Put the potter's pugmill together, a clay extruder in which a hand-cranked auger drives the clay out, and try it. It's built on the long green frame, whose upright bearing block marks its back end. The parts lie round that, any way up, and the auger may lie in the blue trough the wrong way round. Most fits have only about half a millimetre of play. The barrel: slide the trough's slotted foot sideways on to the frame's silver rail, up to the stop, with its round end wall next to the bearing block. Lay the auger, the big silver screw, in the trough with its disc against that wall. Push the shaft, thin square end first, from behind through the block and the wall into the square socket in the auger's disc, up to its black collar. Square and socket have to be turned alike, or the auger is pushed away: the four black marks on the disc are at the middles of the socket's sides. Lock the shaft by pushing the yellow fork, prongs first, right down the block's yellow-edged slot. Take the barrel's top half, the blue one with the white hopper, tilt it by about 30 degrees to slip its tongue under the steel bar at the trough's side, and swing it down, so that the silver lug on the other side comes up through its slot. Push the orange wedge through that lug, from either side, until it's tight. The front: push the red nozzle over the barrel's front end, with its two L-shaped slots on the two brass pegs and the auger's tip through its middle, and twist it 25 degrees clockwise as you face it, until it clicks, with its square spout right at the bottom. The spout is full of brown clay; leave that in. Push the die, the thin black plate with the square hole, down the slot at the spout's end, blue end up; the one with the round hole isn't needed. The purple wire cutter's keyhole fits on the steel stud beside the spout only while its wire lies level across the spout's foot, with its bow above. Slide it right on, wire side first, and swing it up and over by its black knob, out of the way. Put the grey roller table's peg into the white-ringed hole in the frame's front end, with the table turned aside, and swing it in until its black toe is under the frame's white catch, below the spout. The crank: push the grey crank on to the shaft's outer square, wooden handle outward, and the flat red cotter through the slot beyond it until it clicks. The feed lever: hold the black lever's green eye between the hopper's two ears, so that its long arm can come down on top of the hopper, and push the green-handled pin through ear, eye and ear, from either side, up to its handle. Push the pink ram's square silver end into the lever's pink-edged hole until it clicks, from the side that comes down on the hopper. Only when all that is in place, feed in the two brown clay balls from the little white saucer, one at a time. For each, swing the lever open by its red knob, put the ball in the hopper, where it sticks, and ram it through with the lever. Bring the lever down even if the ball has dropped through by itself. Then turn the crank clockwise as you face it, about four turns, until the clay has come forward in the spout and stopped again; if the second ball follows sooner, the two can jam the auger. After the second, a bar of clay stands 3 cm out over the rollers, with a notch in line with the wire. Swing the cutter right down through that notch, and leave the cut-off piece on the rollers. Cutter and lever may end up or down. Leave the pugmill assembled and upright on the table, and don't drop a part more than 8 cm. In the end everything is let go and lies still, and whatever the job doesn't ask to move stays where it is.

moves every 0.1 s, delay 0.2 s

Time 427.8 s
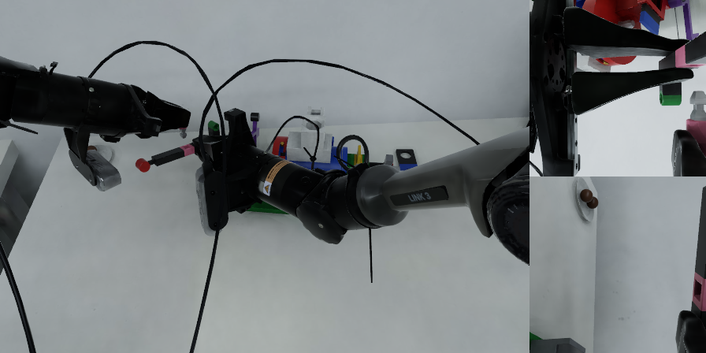C546 R470602368426516566503404526009 L469590368570556544437519575011

L498496503503498499490
L498494504503498499490
L498494505503498500490
L497494505503497500490
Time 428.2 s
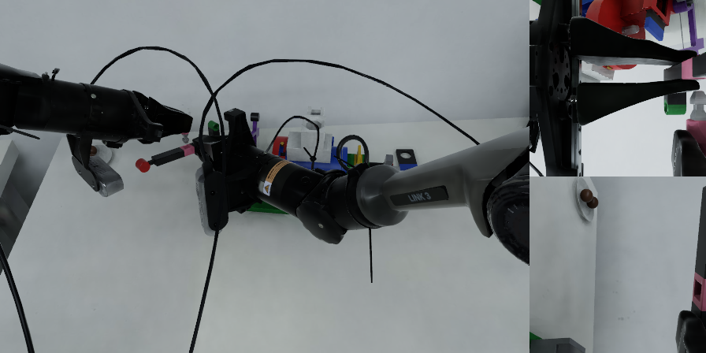C546 R470602368426516566503404526009 L469592367570556544437520575011

L497493504503497500490
L497494504502498500490
L498494503
L499494502
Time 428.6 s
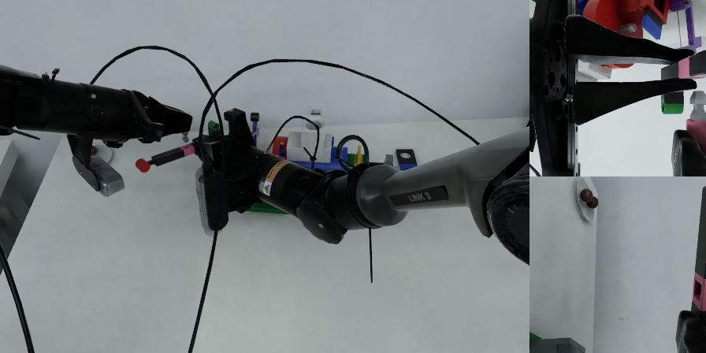C546 R470602368426516566503404526009 L469592368570555545437520575011

L499495502
L499496501
L499497501
L499498501
